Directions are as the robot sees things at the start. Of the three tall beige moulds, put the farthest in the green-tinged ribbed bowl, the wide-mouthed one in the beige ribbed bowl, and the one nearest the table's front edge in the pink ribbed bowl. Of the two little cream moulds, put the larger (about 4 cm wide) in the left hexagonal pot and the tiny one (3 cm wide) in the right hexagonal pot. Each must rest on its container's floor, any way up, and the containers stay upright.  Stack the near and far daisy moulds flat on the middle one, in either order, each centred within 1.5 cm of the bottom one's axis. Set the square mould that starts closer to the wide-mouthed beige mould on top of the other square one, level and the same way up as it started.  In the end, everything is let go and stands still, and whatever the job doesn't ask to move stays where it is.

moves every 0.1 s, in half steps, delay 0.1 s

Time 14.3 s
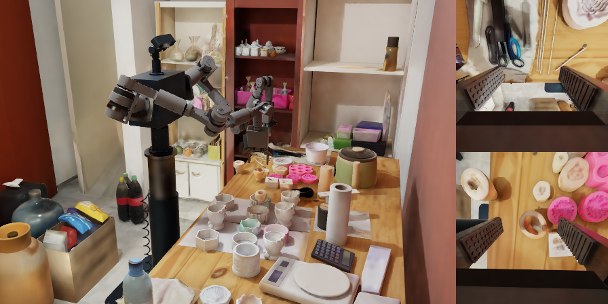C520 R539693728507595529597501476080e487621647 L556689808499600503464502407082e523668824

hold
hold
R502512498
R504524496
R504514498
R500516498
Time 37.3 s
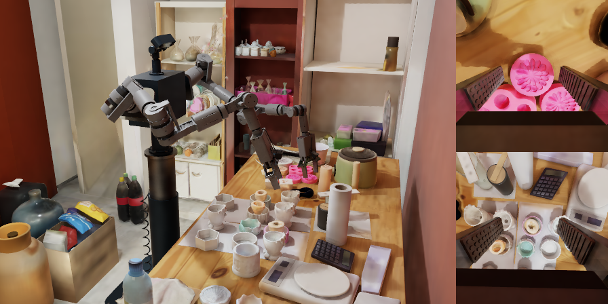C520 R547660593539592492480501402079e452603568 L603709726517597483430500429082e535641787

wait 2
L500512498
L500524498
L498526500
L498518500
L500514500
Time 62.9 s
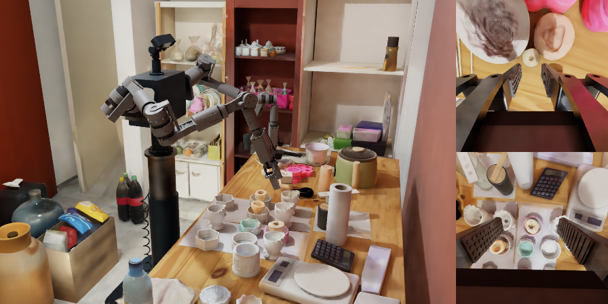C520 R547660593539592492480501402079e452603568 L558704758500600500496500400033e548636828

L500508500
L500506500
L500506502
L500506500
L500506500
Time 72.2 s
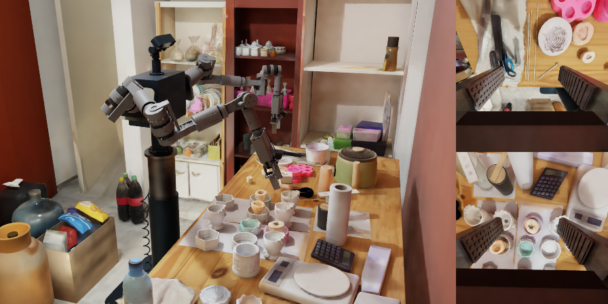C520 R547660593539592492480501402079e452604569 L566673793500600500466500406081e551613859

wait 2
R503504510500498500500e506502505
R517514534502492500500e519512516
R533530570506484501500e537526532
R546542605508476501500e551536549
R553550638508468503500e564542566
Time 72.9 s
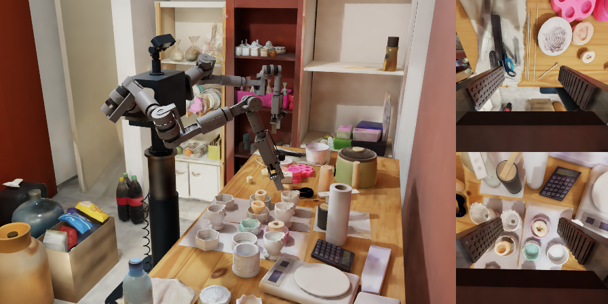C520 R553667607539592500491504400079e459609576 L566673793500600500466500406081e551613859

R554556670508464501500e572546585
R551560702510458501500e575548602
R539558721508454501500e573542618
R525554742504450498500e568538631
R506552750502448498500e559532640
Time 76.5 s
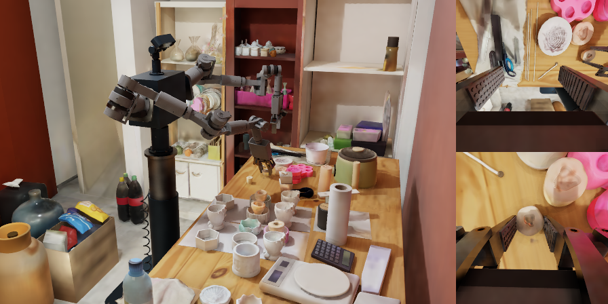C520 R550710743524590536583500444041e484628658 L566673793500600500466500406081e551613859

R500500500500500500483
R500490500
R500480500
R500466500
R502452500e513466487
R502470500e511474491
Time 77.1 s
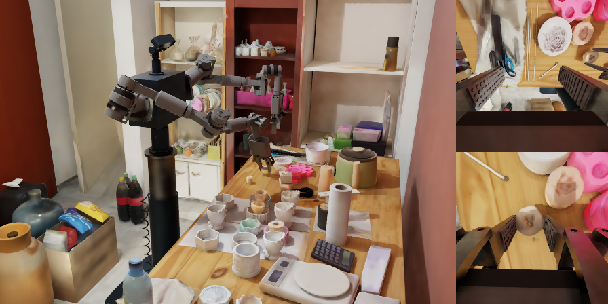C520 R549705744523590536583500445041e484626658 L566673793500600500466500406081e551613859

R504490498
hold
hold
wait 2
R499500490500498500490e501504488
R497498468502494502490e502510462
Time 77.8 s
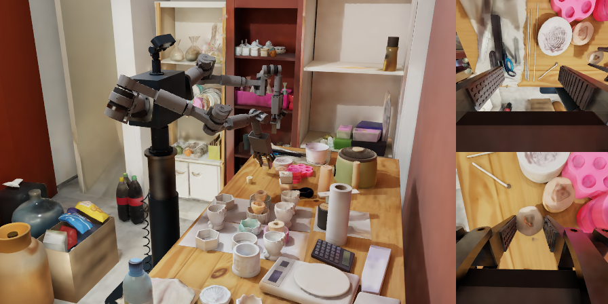C520 R550702744524590536584500445041e485624652 L566673793500600500466500406081e551613859

R496496435504488502490e501518428
R491494403506484503490e496524395
R480494373506480503490e485528370
R464492352504474500490e472528353
R444490334504468498490e455524339
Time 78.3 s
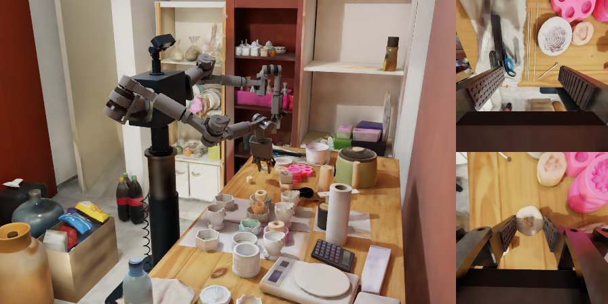C520 R545700721515589543591504460041e483628631 L566673793500600500466500406081e551613859

R424488328502466496490e439516337
R407488324498466496490e425504344
R392488333496462496490e418492355
R378488351494460497490e414484373
R380490370494466499490e418478394
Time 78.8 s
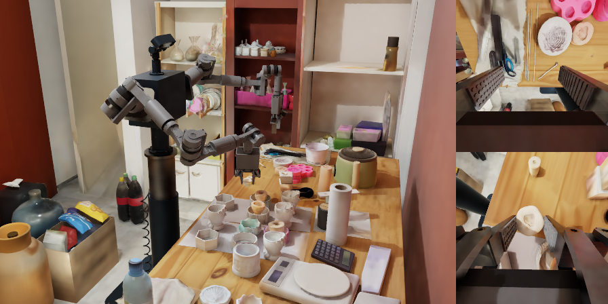C520 R520696678501589546600501496041e466630592 L566673793500600500466500406081e551613859

R391488399494470497490e428474417
R415492427494476499490e445476442
R450496457496486502490e469484469
R481498484e487494489
R498498496
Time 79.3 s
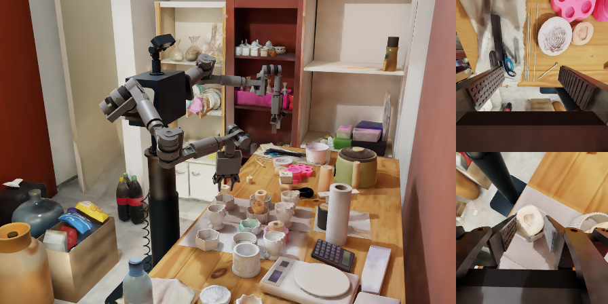C520 R498693658492591542598501518041e452625575 L566673793500600500466500406081e551613859

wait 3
R500508502
R500512504
R498512504502500498490
R498512504
R498512502
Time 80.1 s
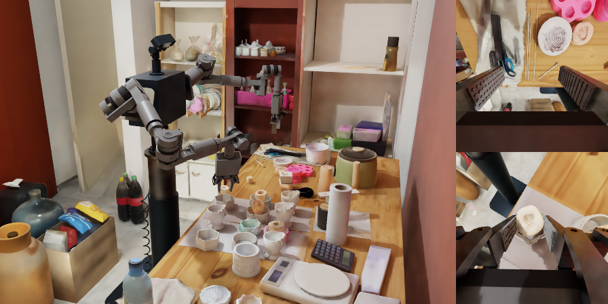C520 R497696659492590543598500518041e451626575 L566673793500600500466500406081e551613859

R500510502
R500506500
R500506500
R500506500
R500506500
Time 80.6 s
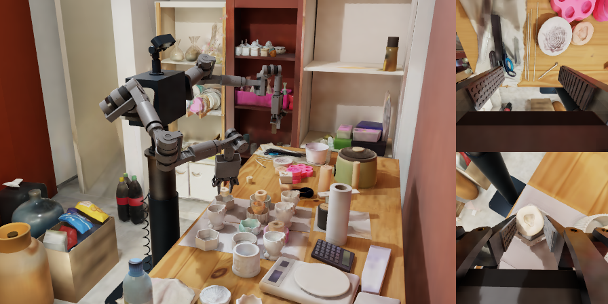C520 R498697659492590543598500518041e450627575 L566673793500600500466500406081e551613859

R500506500
R500506502
R500506500
R500504500
R500504500
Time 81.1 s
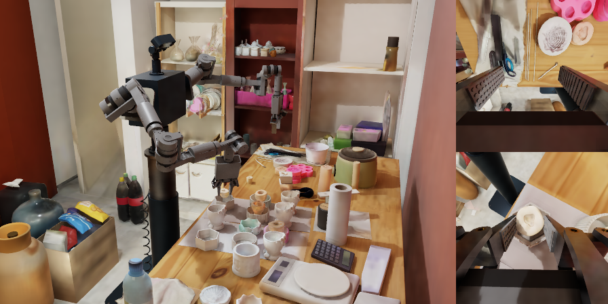C520 R498699659492590543598500518041e450628575 L566673793500600500466500406081e551613859

R500504500
R500506500
R500506500
R500504500
R500504500
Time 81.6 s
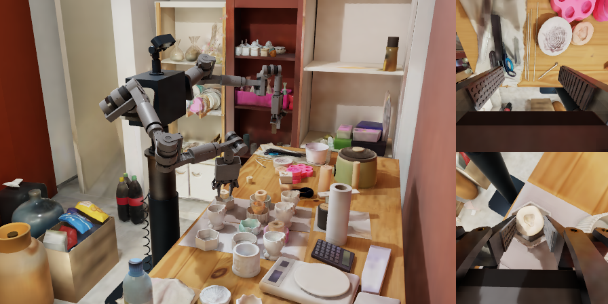C520 R498700659492590543598500518041e450629575 L566673793500600500466500406081e551613859

R500504500
R500506500
hold
hold
hold
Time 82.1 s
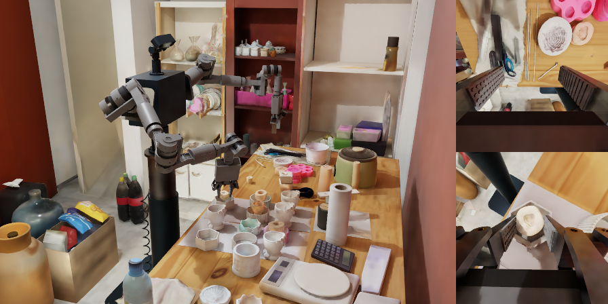C520 R497701659492590543598500518041e449630575 L566673793500600500466500406081e551613859

hold
R500502502500498502490
R500504502
R500516502
R498526502
R498528500
R498518500
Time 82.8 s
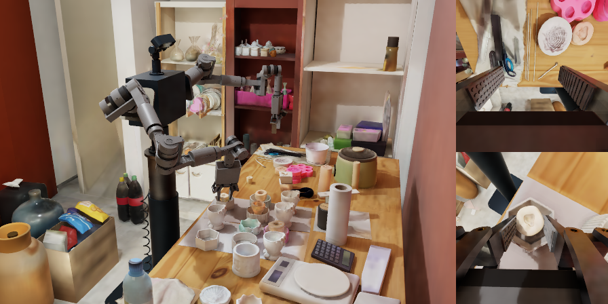C520 R497705659492590543598500519041e450631576 L566673793500600500466500406081e551613859

R500512502
R500510500
R500506500500498500514
R500502500498498500508
R500500500500500500506
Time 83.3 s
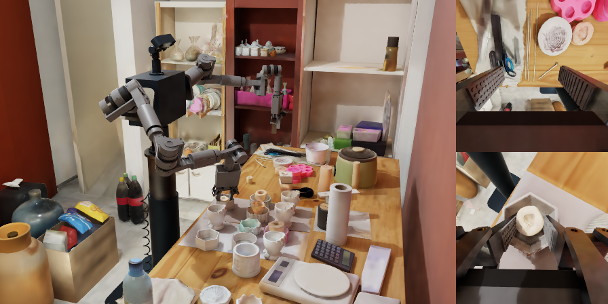C520 R497708659491590542598500520047e449633577 L566673793500600500466500406081e551613859

hold
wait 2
R500494500
R500486500
R500480500
R500474500
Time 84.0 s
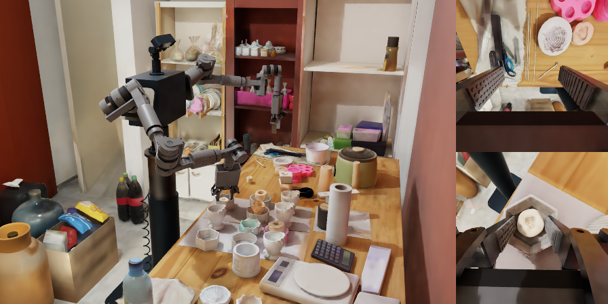C520 R497706660491590543598500520047e450632577 L566673793500600500466500406081e551613859

R510440517496502500533
R519408534492504499533
R516440526494500497525
R507484509498498498507
hold
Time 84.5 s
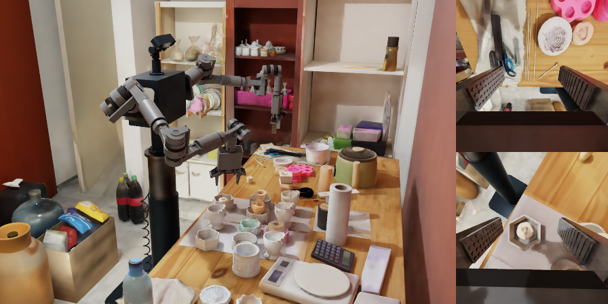C520 R500692664492592539598500518080e457625579 L566673793500600500466500406081e551613859

hold
hold
R510502505500504500500e505504507
R532508523498512502500e524512526
R555514550496520504500e549518557
R575516580491528505500e568520587
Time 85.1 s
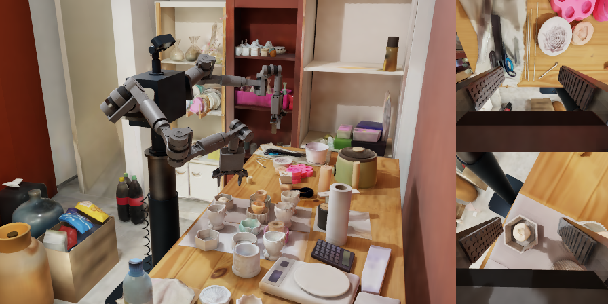C520 R506694668494592538600502509080e462627587 L566673793500600500466500406081e551613859

R581518600489534507500e579518616
R577518618487536507500e579510634
R563516633483536508500e575502654
R549512633481536506500e565490661
R534506630482534502500e547482657
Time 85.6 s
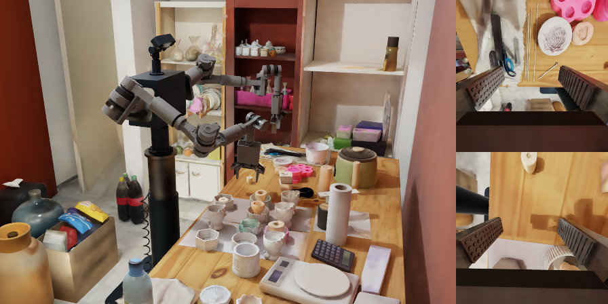C520 R524699694499596526596508475080e479629616 L566673793500600500466500406081e551613859

R517504616480528498500e530480648
R507502593480524496500e516478626
R497500574486516497500e506482599
R496498544492508499500e502488559
R498498518e500494522
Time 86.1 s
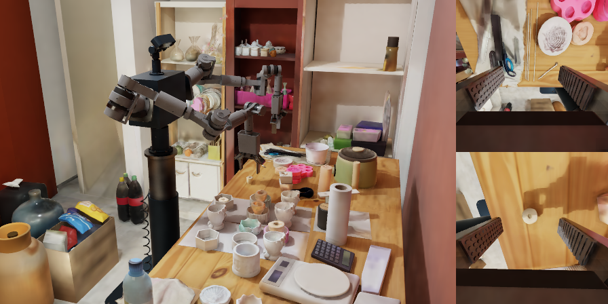C520 R528701720504599510588501452080e486625649 L566673793500600500466500406081e551613859

R497500506
hold
hold
hold
R502510498500500498473
R504522498500500498473
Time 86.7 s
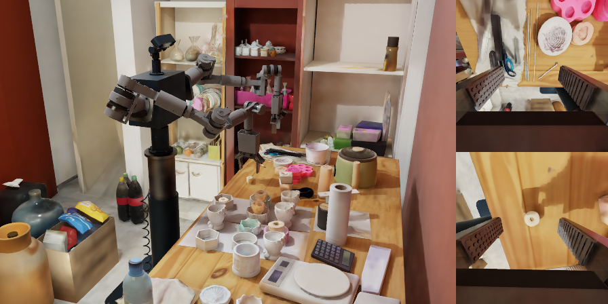C520 R528701720505599509587500452073e486625651 L566673793500600500466500406081e551613859

R502528498500500500480
R500528500
R498528500500500500506
R498520500
R498514500e502492500
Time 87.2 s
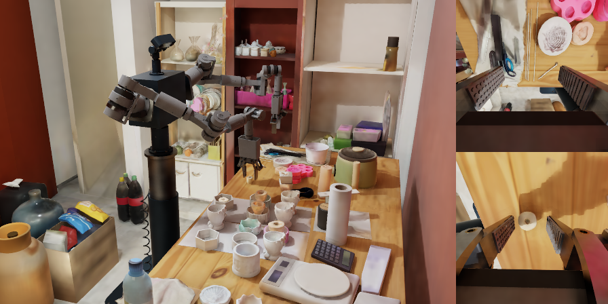C520 R529708719505599509587500450050e485627651 L566673793500600500466500406081e551613859

R500512500e504488500
R502506496498500500460
R500500500500500500460
R500500502500500500470
R500500500500500500482
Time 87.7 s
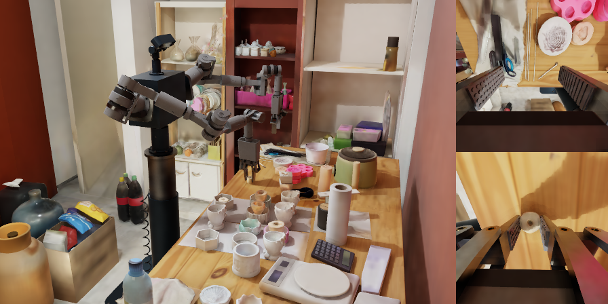C520 R528710720505599509587500451029e485626651 L566673793500600500466500406081e551613859

R500500500500500500482
R500502498500500500482
R500490500
R500480500
R500464500
R500452500
R502434500
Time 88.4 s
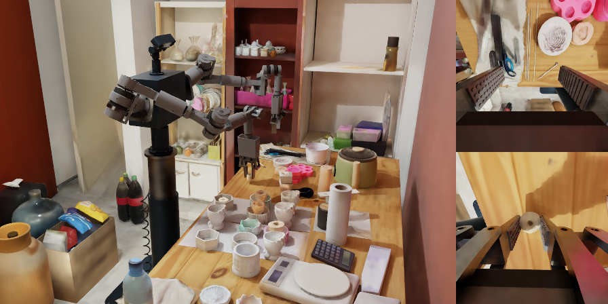C520 R528704719505600509587500451029e486623650 L566673793500600500466500406081e551613859

R502422500
R504404500
R502392500e516428498
R498392482500512500490e514432479
R494396461500524498490
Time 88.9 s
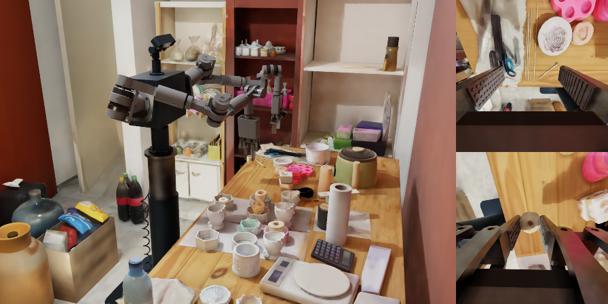C520 R527677719505599509586500448029e490610647 L566673793500600500466500406081e551613859

R487406447500526498490
R481412432500526498490
R492450459500514498490
R503488490
hold
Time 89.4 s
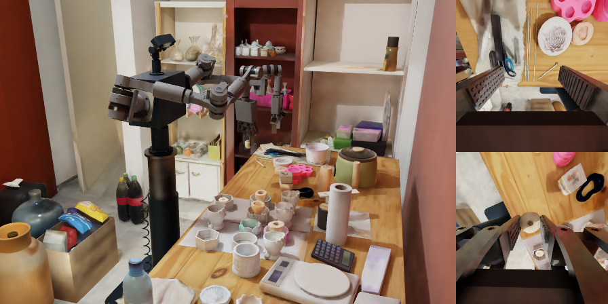C520 R525660707508599507575499433029e491601638 L566673793500600500466500406081e551613859

hold
hold
R503504492500502500490e499502492
R513512469502512500490e497508468
R526524436506524501490e492514435
R534536403508536499490e483518402
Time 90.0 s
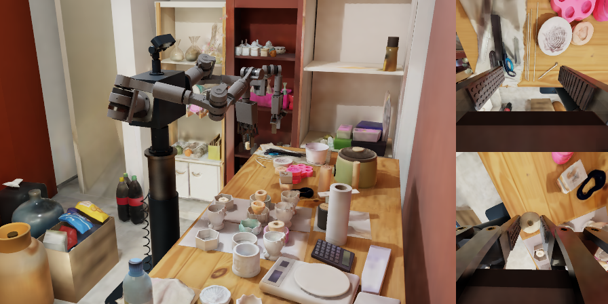C520 R527662701508599510569502428029e489603629 L566673793500600500466500406081e551613859

R535546371508546499490e470522378
R527556344506552501490e455522363
R511566320506558501490e436518351
R491570306504562500490e415512343
R467568300502562502490e398500351
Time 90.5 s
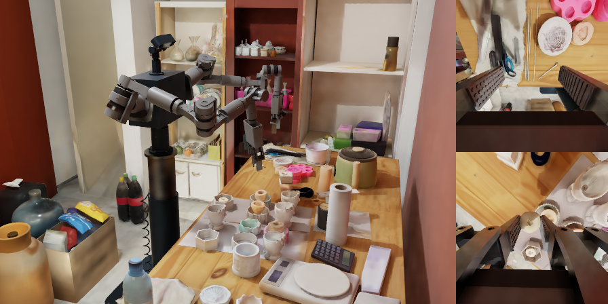C520 R532678660515598510525507403029e475606596 L566673793500600500466500406081e551613859

R444566294502564504490e381488358
R421560295499564506490e370472371
R398552305495560508490e366460391
R388540328495556506490e370448413
R384526346493552505490e376436432
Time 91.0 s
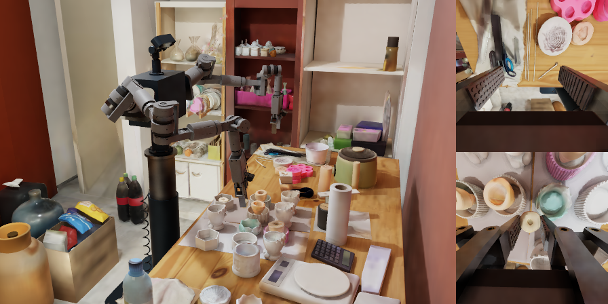C520 R511692610515599503468507406029e444599565 L566673793500600500466500406081e551613859

R382518372493546507490e394434454
R392510395493540507490e409436469
R409502419495532506490e428444481
R433498443496524504490e449456491
R459500468496514504490e472474495
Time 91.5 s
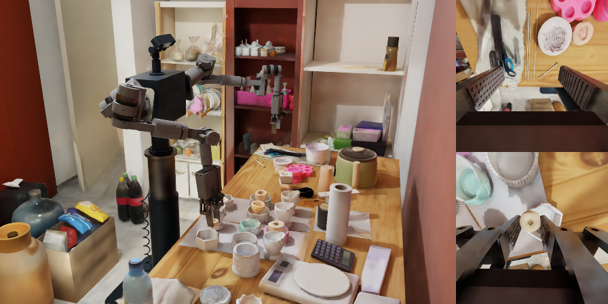C520 R485694585508599494437500422029e422586555 L566673793500600500466500406081e551613859

R485500489e490492499
hold
hold
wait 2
R500510500
R500524500
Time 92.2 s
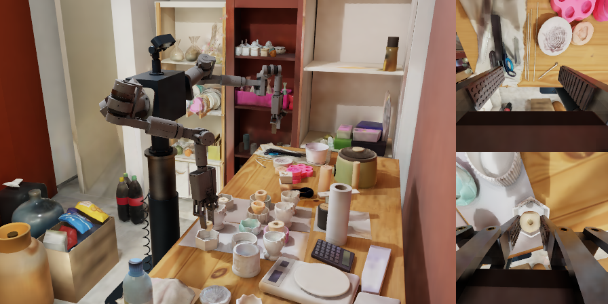C520 R483695584508599493436499423029e420584555 L566673793500600500466500406081e551613859

R500528500
R500528502
R498528502
R498528502
R498528500
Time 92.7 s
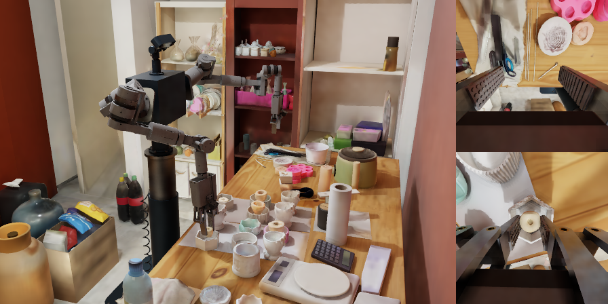C520 R483702584508599493436500423029e421588555 L566673793500600500466500406081e551613859

R500526500502500500490
R498518502
R498512502
R500506500500500500514e506494503
R500502500500500500511e504490502
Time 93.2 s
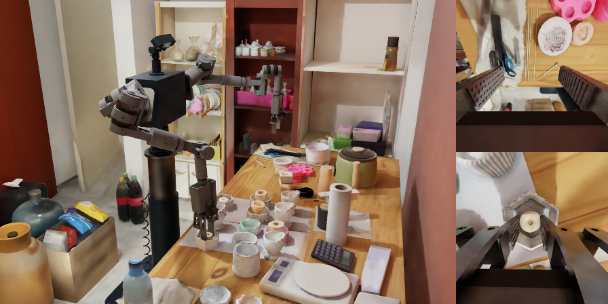C520 R482708584507600494436500423029e421591555 L566673793500600500466500406081e551613859

R500500500500498500509
hold
hold
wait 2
R500492500
R500486500
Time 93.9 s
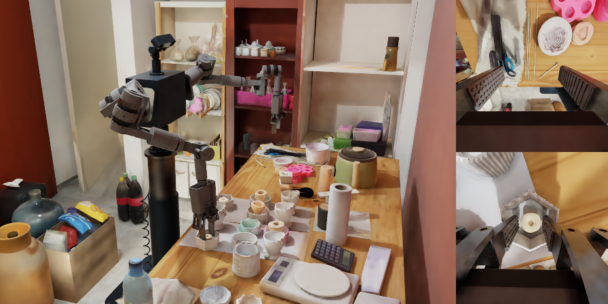C520 R483707584508600494436500423038e422589555 L566673793500600500466500406081e551613859

R500480500
R500474500
R502464500500500500540
R502460498500500500540
R502444498500500498533
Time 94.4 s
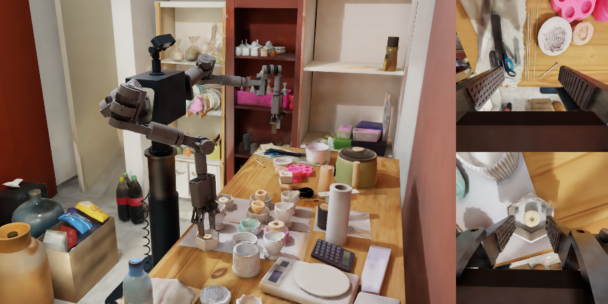C520 R483699584507600494436500423067e420584555 L566673793500600500466500406081e551613859

R500430498500500498513
R502410498
R502394498
R504436496
R506484499
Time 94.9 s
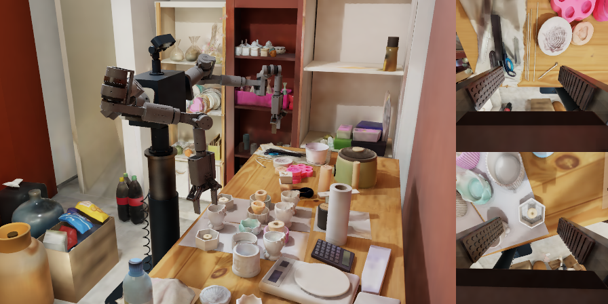C520 R483678584509599494436501423079e416574556 L566673793500600500466500406081e551613859

hold
hold
hold
hold
hold
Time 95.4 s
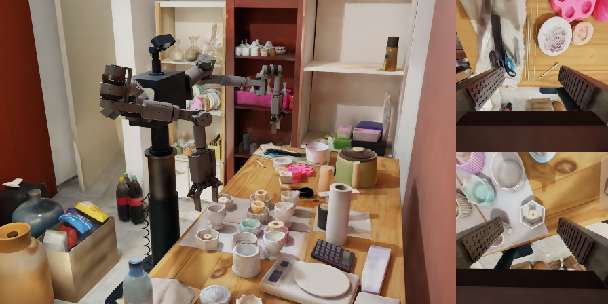C520 R483678584509599494436501423079e415573556 L566673793500600500466500406081e551613859

hold
hold
hold
hold
hold
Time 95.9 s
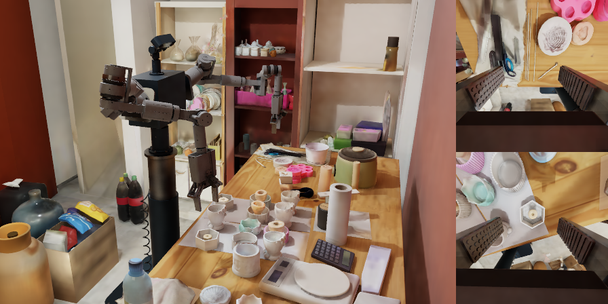C520 R483678584509599494436501423079e415573556 L566673793500600500466500406081e551613859

hold
hold
hold
hold
hold
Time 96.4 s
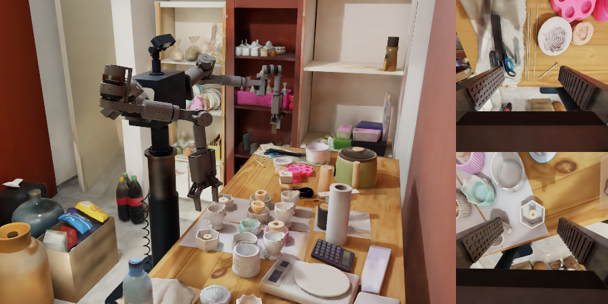C520 R483678584509599494436501423079e415573556 L566673793500600500466500406081e551613859

done
